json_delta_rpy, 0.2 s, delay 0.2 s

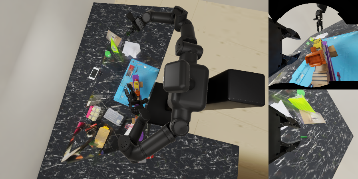R 457 -576 64, 43 -13 -90, -54 -83 -14, 60. L 358 -11 145, 54 -73 -42, 19 59 -79, 64. Camera 245 211 1259, 4 -19 -98, -98 -21 0

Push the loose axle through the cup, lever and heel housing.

{"right": {"position": {"x": 1.0, "y": -2.6, "z": -3.5}, "rotation": {"roll": 0.3, "pitch": 0.5, "yaw": -0.7}, "grip": 0.56}}
